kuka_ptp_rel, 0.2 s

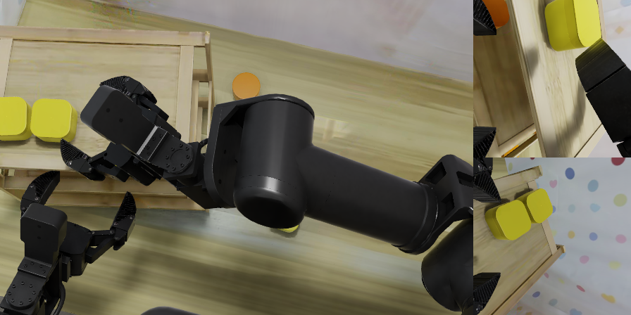R joints -50 -14 68 -114 -68 56 -29, 346 235 330, 33 73 -59, 91 -40 1, 87. L joints 57 12 5 -144 7 26 -1, 274 234 211, 81 -11 -57, -15 -99 -2, 105. Camera 158 -1 1207, 18 3 -98, 15 -99 0

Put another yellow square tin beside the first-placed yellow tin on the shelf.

R: PTP_REL {A1 0.05, A2 -3.14, A3 0.87, A4 -2.52, A5 -2.27, A6 -2.65, A7 -3.17}
R: GRIP(87.7)
